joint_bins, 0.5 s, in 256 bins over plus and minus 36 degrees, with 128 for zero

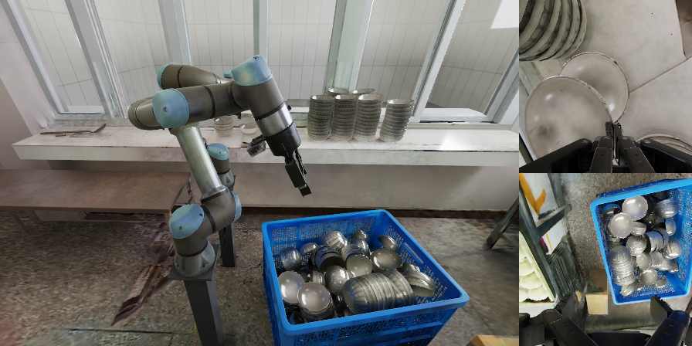R joints 44 -127 111 -95 -71 -40, 372 -343 288, 46 -1 -89, 3 100 0, 88. L joints 157 -101 115 -121 -92 -81, 67 756 133, 13 24 -96, -50 -82 -27, 4. Camera 269 -833 612, -3 86 -51, 100 3 0

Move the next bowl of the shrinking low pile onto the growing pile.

128 128 128 128 128 128 255 157 117 98 170 114 173 1
